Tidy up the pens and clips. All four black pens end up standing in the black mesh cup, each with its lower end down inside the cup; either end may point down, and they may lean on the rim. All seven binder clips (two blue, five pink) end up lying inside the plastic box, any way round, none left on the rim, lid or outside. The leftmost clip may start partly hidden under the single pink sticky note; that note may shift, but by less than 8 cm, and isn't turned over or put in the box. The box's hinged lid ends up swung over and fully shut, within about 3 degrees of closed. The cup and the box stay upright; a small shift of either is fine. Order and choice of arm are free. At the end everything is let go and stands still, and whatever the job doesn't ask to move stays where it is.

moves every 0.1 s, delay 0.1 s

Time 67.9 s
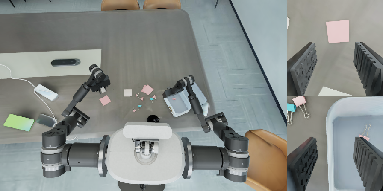C563 R554805405489597520592502540037e612774334 L427787405500600499414500449040e384763349

R402528472499495502500e446498499
R390527461500494501500e439494497
R391521456502493500500e437489497
R402514457504493500500e443487496
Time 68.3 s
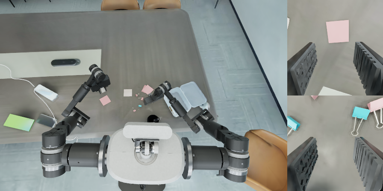C563 R515817394487597520590503544037e592772333 L427787405500600499414500449040e384763349

R424508463504494500500e454487495
R454502476503495500500e471491496
R481499490e488496498
R496500498
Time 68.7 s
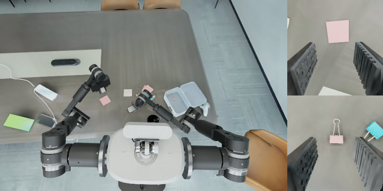C563 R488820382485596523586501551037e576768332 L427787405500600499414500449040e384763349

hold
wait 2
R501506501
R501512502
R502508501
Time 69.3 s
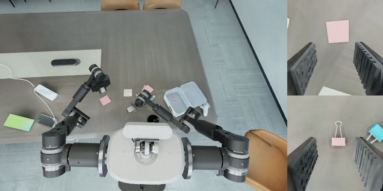C563 R487821383485596524586501551037e576768332 L427787405500600499414500449040e384763349

R502508501
R501512502e503497505
R501509501e503496507
R502509503
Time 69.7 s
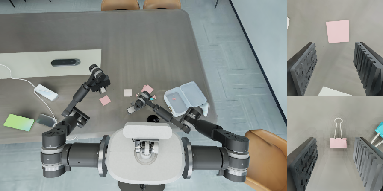C563 R488826383485596523586501551037e577769332 L427787405500600499414500449040e384763349

R499512504
R500508502
R500505500
R499506501
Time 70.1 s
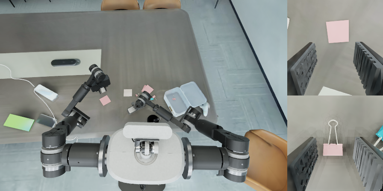C563 R488829385486596524586500550037e577768333 L427787405500600499414500449040e384763349

R499505501500501500463e501496505
R500503500500501500463e501495507
R501501502500500499480
R500500501500500499482
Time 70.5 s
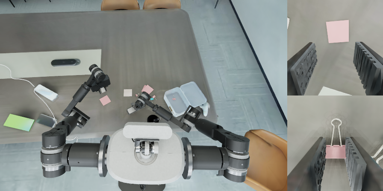C563 R487831385486596524587500550019e577767334 L427787405500600499414500449040e384763349

R505488499500500500482
R510477497499500500482
R523473503497500498490
R534471508496500497490
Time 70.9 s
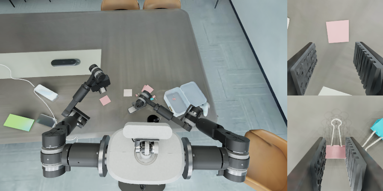C563 R491825383487597522586500550019e580766336 L427787405500600499414500449040e384763349

R542469512497500498490
R545467512496500498490
R544468513496501497490e529487520
R540470513497501497490
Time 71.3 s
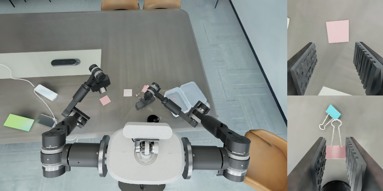C563 R508812386491599514586501551019e590764342 L427787405500600499414500449040e384763349

R524483509
R507495504
R500500500
hold
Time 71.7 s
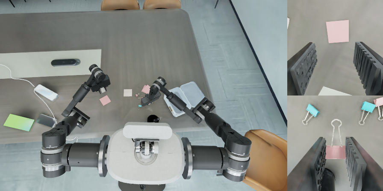C563 R516805389493599513587500550019e596761347 L427787405500600499414500449040e384763349

hold
R511501504499500500490e508503499
R541504513497500501490e529511494
R577507522497501502490e554519486
R605508525e571521478
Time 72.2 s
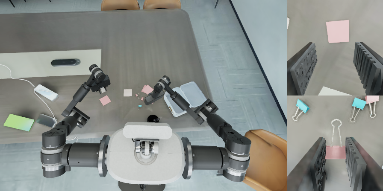C563 R527806392491599511586502551019e604763345 L427787405500600499414500449040e384763349

R615506522501502499490e574517474
R604502515503502498490e565511474
R571500508502501498490e543505482
R531501502e517501492
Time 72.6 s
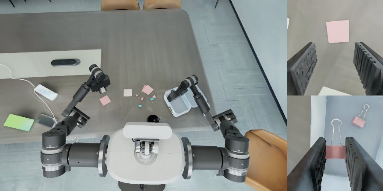C563 R569806400492599512586501551019e629769336 L427787405500600499414500449040e384763349

R507500500
hold
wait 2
R500506500
R500511500
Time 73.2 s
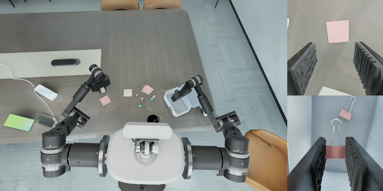C563 R573807400492599513586500550019e633770334 L427787405500600499414500449040e384763349

R500513500
R500514500
R500514499
R500513499
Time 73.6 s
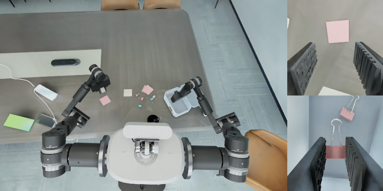C563 R573812400492599513586500550019e633771332 L427787405500600499414500449040e384763349

R500513499
R500513499
R500514499
R500514499
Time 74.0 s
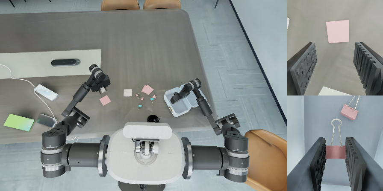C563 R573817400492599513586500550019e633773330 L427787405500600499414500449040e384763349

R500513499
R500513499
R500512499
R500511499
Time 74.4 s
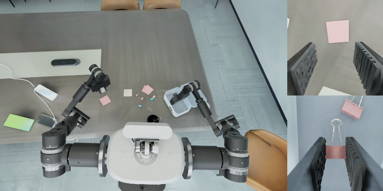C563 R573823400492599513586500550020e633774328 L427787405500600499414500449040e384763349

R500506499500500500515
R500501500500500500515
R500490500500500499508
R500480500
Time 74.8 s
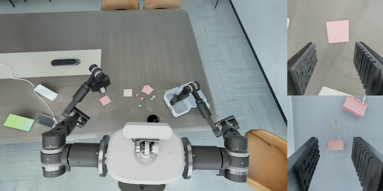C563 R573825400492599512586500550034e633775327 L427787405500600499414500449040e384763349

R492471502501495501500
R486466504501490502500
R481463505501486503500e498483522
R477461506502484503500e496481524
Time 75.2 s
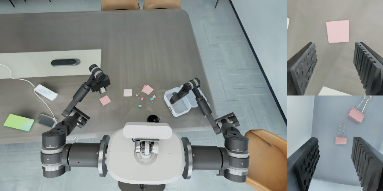C563 R570813399490599511581502559034e632771332 L427787405500600499414500449040e384763349

R478462507503485502500
R477463506502485503500
R487478504501491502500
R497493503
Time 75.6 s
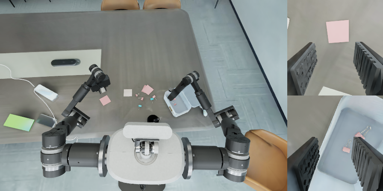C563 R561798401484598511565503576034e630764341 L427787405500600499414500449040e384763349

hold
hold
R493503505501499500500e493502500
R474511515502497502500e474506501
R449520524502493504500e451509501
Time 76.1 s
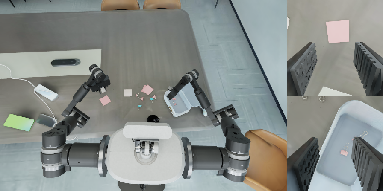C563 R558798404483598512563501577034e625764342 L427787405500600499414500449040e384763349

R429529524502490505500e432509499
R415534516501487505500e421506495
R411535504501485503500e418501491
R415531493501485502500e425496489
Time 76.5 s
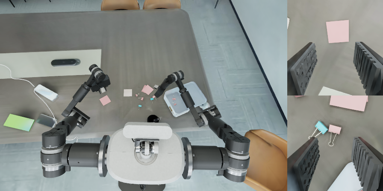C563 R530811415477596513549500587034e600767342 L427787405500600499414500449040e384763349

R429523485500486501500e440493489
R454513486499491500500e462493493
R480504493499496501500e485496497
R495500498
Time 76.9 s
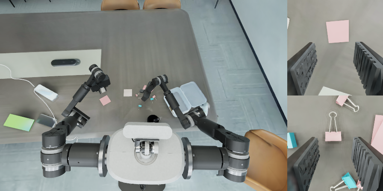C563 R506820412474596510534500594034e578765338 L427787405500600499414500449040e384763349

hold
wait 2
R499504500
R498509500
R498511499
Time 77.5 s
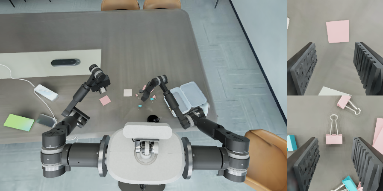C563 R505821412474596510534500594034e577765338 L427787405500600499414500449040e384763349

R498511499
R498510500e506497506
R498510500e507496507
R500511501
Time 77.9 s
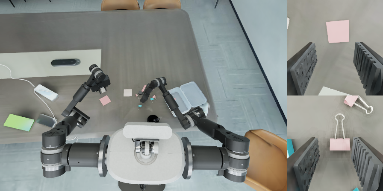C563 R503826411473596509534501594034e578765338 L427787405500600499414500449040e384763349

R498510501
R497509500
R498507500
R499504500500499500467e504496506
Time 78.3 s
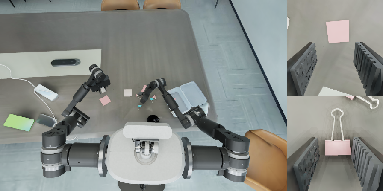C563 R503831411474596509534500594034e578764339 L427787405500600499414500449040e384763349

R499502500500499500467e506495507
R501501502501500499477
R501500501500500499477
R505490499500500500478
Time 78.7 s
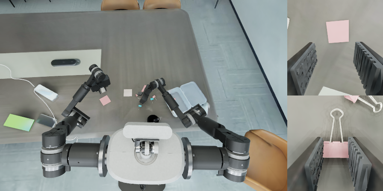C563 R502831411473596509533500594024e580764340 L427787405500600499414500449040e384763349

R509480499
R521477499
R531476500
R539475501
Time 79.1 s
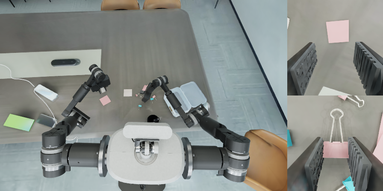C563 R509822411474596510533500594024e585765341 L427787405500600499414500449040e384763349

R543473500
R544473501e538502505
R544473501e537499506
R545472501
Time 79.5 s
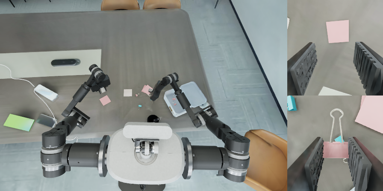C563 R525811409473596509533500595024e600767341 L427787405500600499414500449040e384763349

R544471501
R544471501
R544471501
R544471501
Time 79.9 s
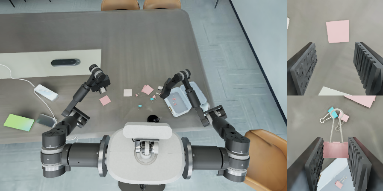C563 R541801407474596509532500595024e612766342 L427787405500600499414500449040e384763349

R544471501
R540473501
R538475501
R522486501
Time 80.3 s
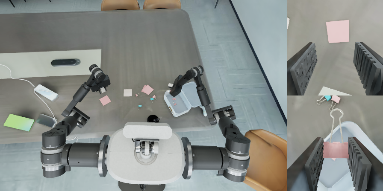C563 R560787406474596509533500594024e624763344 L427787405500600499414500449040e384763349

R507497502
hold
hold
R497523505500500501490e493512490
R495578509e480538465
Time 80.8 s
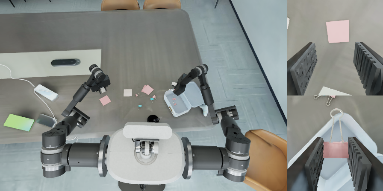C563 R564786408474596510533499594024e627764342 L427787405500600499414500449040e384763349

R499623498e471554443
R501608483496500500490e475544448
R500551483496501500490e488520474
R498511494
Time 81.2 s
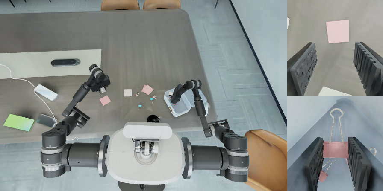C563 R565825407474596509533500595024e618779326 L427787405500600499414500449040e384763349

hold
hold
hold
R500499500500500500514
R500499500500500500514
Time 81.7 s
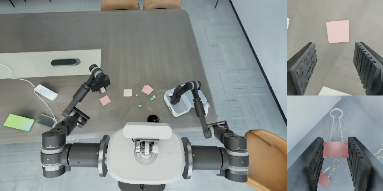C563 R564826407474596509533500594026e618780325 L427787405500600499414500449040e384763349

R500490500500500500508
R500480500
R500470501502495499500
R500463501504490497500
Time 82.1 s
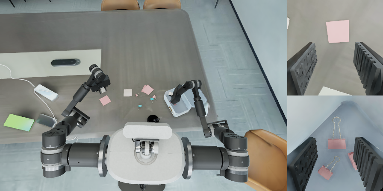C563 R564820407474596509532500595038e618778327 L427787405500600499414500449040e384763349

R501460503505487496500
R501459503505486496500
R501475503503492498500
R501493502
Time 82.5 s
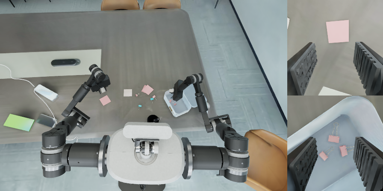C563 R564804407477597510515493599038e620773334 L427787405500600499414500449040e384763349

hold
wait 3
R493501499500497500500e496498502
R473504497500489499500e488495507
R448508493501478499500e476491513
